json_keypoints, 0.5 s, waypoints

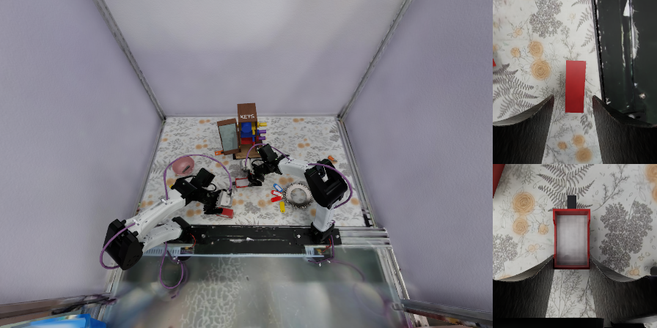R 265 8 48, -11 78 -62, 99 14 0, 48. L 108 135 86, -11 -64 -76, -99 15 1, 53. Camera -173 -1 957, 51 2 -86, 1 -100 -2
{"right": {"points": [278.9, -85.1, 122.0, 231.3, 3.4, 48.0, 299.1, 13.3, 47.9]}, "left": {"points": [121.2, 211.8, 176.8, 71.9, 140.6, 86.0, 144.0, 129.4, 85.0]}}

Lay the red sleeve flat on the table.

{"right": {"points": [281.7, -80.0, 114.5, 254.0, 11.6, 41.0, 278.7, 15.5, 40.9]}, "left": {"points": [122.2, 209.6, 176.4, 71.0, 139.8, 85.4, 143.9, 127.3, 84.1]}}
